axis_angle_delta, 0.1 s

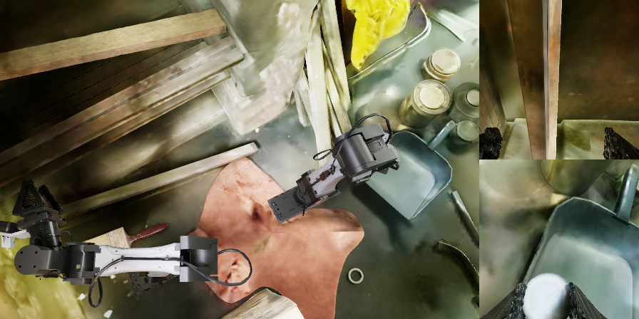R 23 -529 154, 22 -69 -69, -75 -57 33, 31. L 248 374 546, 99 -14 0, 1 2 100, 70. Camera -135 56 1498, 24 -12 -96, -45 -90 0

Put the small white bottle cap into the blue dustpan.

right position: -3.0 -1.9 -1.2; rotation: -0.17 -0.66 -0.74 11.6; gripper: 0.0
left position: 0.0 0.0 0.0; gripper: 7.0
